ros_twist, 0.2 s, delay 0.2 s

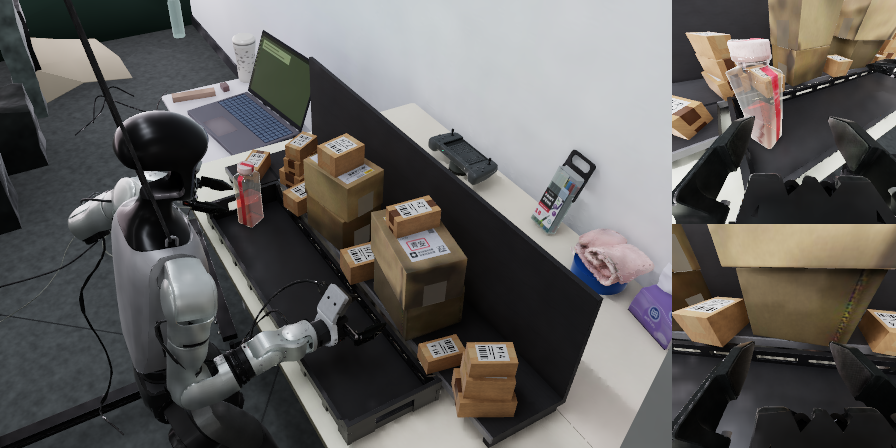R 321 -149 75, 98 14 -13, 13 -99 -2, 82. L 192 291 104, 84 -48 -24, -49 -87 3, 82. Camera -117 -874 994, 35 69 -64, 89 -46 -1

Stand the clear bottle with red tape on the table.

right_twist: {linear: {x: 0.000, y: 0.000, z: 0.000}, angular: {x: 0.00, y: 0.00, z: 0.00}}
right_gripper: {position: 0.082}
left_twist: {linear: {x: 0.007, y: 0.025, z: 0.000}, angular: {x: 0.01, y: 0.03, z: -0.09}}
left_gripper: {position: 0.082}
